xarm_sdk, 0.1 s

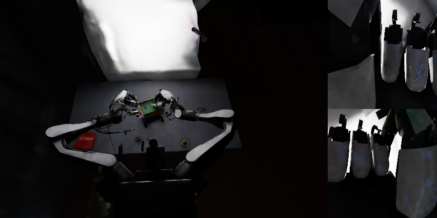R 456 -3 144, 3 97 -24, -100 3 -1, 0, tips 40 85 66, 40 60 72, 24 76 9, 40 74 -4, 55 73 -17. L 443 103 192, 34 -90 -27, 90 40 -18, 3, tips 34 -85 68, 32 -54 71, 19 -71 12, 33 -72 -1, 47 -71 -13. Camera -169 -33 1194, 48 -3 -88, -4 -100 1
right.set_servo_cartesian([455.6, -3.2, 144.3, -178.6, 75.9, -90.1])
right.set_gripper_position(0)
right.move_thumb(39.8, 85.0, 65.8)
right.move_index(40.5, 60.2, 71.9)
right.move_middle(23.8, 75.8, 8.7)
right.move_ring(40.0, 74.4, -4.0)
right.move_little(54.9, 72.5, -16.8)
left.set_servo_cartesian([442.9, 102.6, 192.4, -147.0, 71.2, 145.3])
left.set_gripper_position(25)
left.move_thumb(33.6, -84.7, 68.3)
left.move_index(31.9, -54.1, 70.7)
left.move_middle(18.8, -71.1, 11.6)
left.move_ring(33.1, -72.0, -1.0)
left.move_little(47.2, -71.1, -13.4)

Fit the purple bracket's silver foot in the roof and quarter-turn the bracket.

right.set_servo_cartesian([439.7, -7.7, 119.3, -187.5, 72.3, -96.7])
right.move_thumb(40.1, 85.4, 65.8)
right.move_index(40.4, 60.5, 71.8)
right.move_middle(23.8, 75.8, 8.8)
left.set_servo_cartesian([436.1, 86.7, 190.0, -145.0, 71.6, 145.5])
left.set_gripper_position(0)
left.move_thumb(33.6, -84.8, 68.3)
left.move_index(31.9, -53.4, 71.0)
